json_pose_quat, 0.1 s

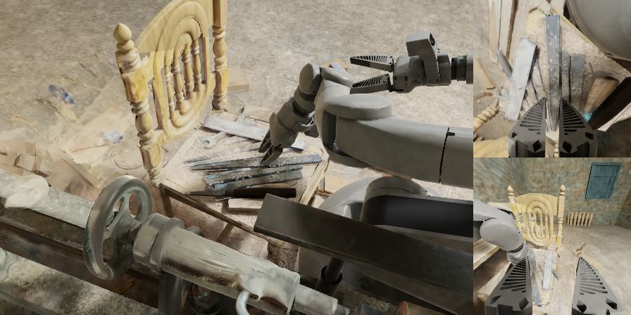R 338 -274 287, 93 -3 -36, -3 -100 1, 119. L 512 -137 44, 37 1 -93, -39 91 -15, 33. Camera 316 634 981, 22 -60 -77, -94 -34 0
{"right": {"position": [0.338, -0.274, 0.287], "rotation": [0.012, 0.826, -0.009, 0.564], "gripper": 0.119}, "left": {"position": [0.512, -0.137, 0.044], "rotation": [0.183, -0.211, 0.959, -0.036], "gripper": 0.033}}

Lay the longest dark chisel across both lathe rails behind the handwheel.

{"left": {"position": [0.512, -0.136, 0.041], "rotation": [0.184, -0.214, 0.959, -0.034], "gripper": 0.034}}
